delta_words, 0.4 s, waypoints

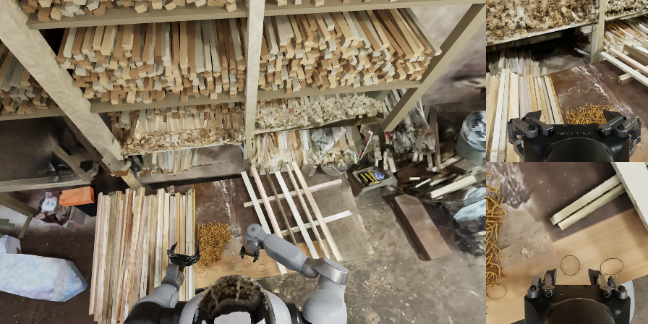R 47 1483 239, -6 98 -20, 96 0 -27, 53. L -239 1286 275, 11 59 80, 98 4 -17, 102. Camera 1527, 1 87 49, 100 -1 0

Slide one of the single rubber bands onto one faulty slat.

R left 3 down 10 near 2 tipaway 0 close 1
